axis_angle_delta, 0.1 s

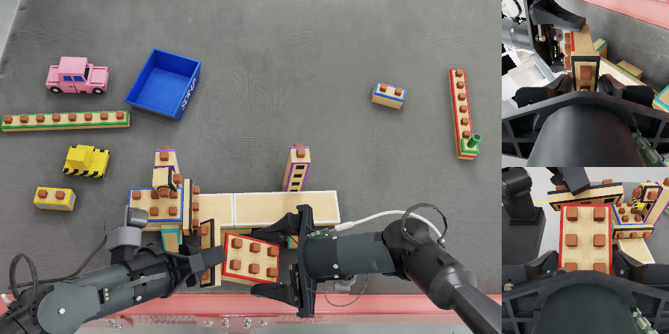R 200 -53 129, 9 86 -51, 100 -8 3, 63. L 196 32 175, 40 -75 -52, 9 60 -80, 31. Camera -6 -4 840, 46 -5 -88, -4 -100 3

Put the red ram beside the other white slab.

right position: -0.4 0.3 0.4; rotation: 0.54 -0.04 0.84 1.4; gripper: 2.3
left position: -0.2 0.0 -0.3; rotation: 0.66 0.43 -0.61 1.1; gripper: 0.0
